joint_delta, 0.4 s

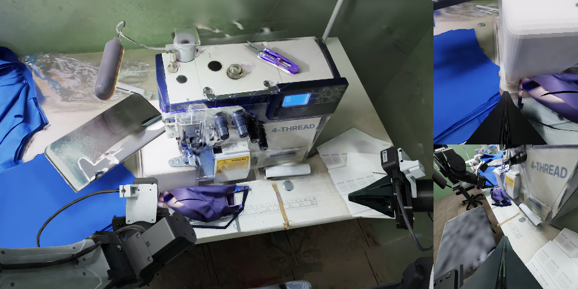R joints -30 77 34 -65 -60 -98, 186 -338 113, 29 83 -48, 89 -42 -19, 0. L joints -69 116 58 -2 -44 -52, 258 54 23, 78 -8 -62, -9 -100 2, 0. Camera -16 11 709, 50 -15 -85, -17 -98 8

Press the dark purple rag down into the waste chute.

L493485462504495497500
